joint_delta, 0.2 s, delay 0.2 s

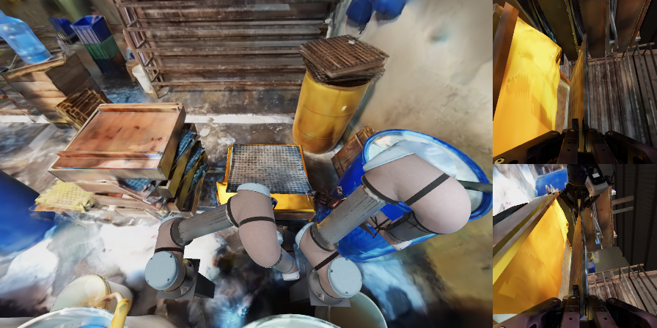R joints 32 -64 136 -90 -27 -61, 433 -325 786, 54 83 -15, 25 1 97, 7. L joints 6 -33 102 69 19 -224, 422 2 794, 92 33 -22, 23 1 97, 7. Camera -109 -3 1724, 62 4 -78, 4 -100 -2

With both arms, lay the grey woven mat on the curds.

R496508501494497498493 L498507499498505498493
